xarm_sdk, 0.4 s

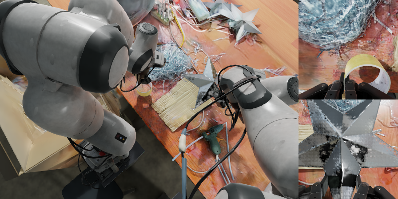R 474 47 152, 3 36 -93, 100 -10 -1, 53. L 272 374 69, -17 0 -99, 0 -100 0, 6. Camera 35 28 966, 22 25 -94, 75 -66 0
right.set_servo_cartesian([474.2, 46.6, 152.4, -179.6, -21.2, 84.4])
right.set_gripper_position(506)
left.set_servo_cartesian([271.6, 374.2, 68.6, 180.0, 9.8, -0.1])
left.set_gripper_position(56)

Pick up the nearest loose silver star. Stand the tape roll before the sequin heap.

right.set_servo_cartesian([475.0, 45.2, 152.4, -179.7, -21.2, 84.4])
right.set_gripper_position(128)
left.set_servo_cartesian([264.3, 390.9, 50.2, 180.1, 9.9, -0.1])
left.set_gripper_position(3)
